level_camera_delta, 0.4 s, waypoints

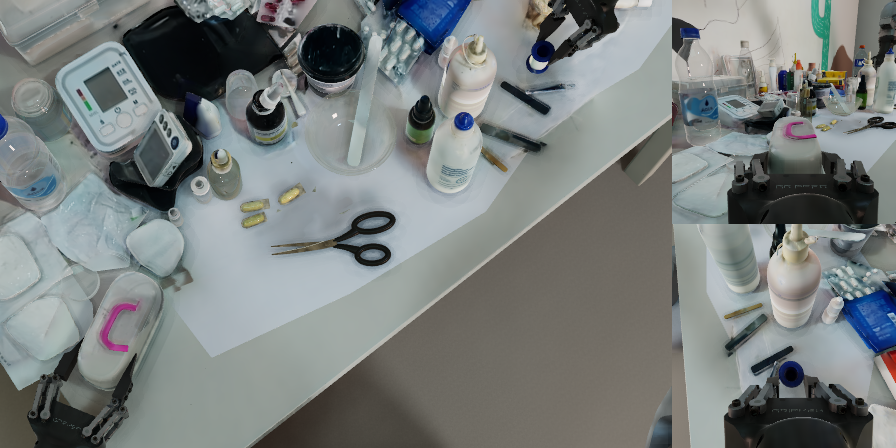R 271 1199 599, -33 93 -17, -43 1 90, 28. L -269 1204 211, 36 18 92, 93 0 -36, 62. Camera 1262, 0 96 29, 100 0 0

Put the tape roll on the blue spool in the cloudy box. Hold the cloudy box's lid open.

R502492504500500500472 L500500500500500500459
